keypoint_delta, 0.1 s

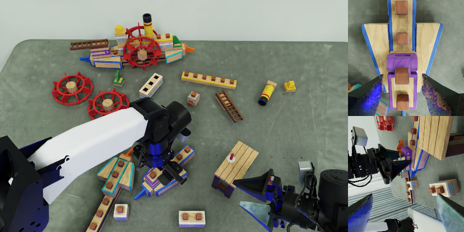R 145 562 200, -83 39 40, 31 92 -24, 75. L -38 649 290, 0 100 0, 70 0 -71, 45. Camera 708, 0 81 58, 100 0 0

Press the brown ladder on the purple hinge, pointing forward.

R499494506507520495498487505 L501488500502499496495499503
